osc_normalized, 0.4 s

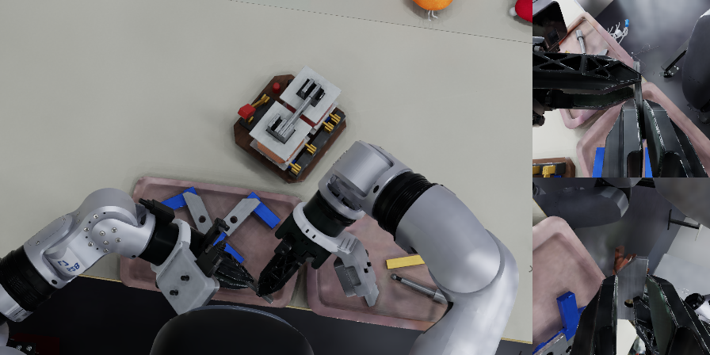R 169 -6 80, -68 48 -55, -52 21 83, 20. L 170 22 86, -19 -82 -55, -75 48 -46, 5. Camera 84 -18 916, 24 3 -97, 14 -99 0

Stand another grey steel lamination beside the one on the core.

[-0.001, 0.002, 0.003, 0.004, 0.001, -0.003, 0.15, -0.001, 0.003, 0.000, -0.003, 0.007, 0.003, 1.00]
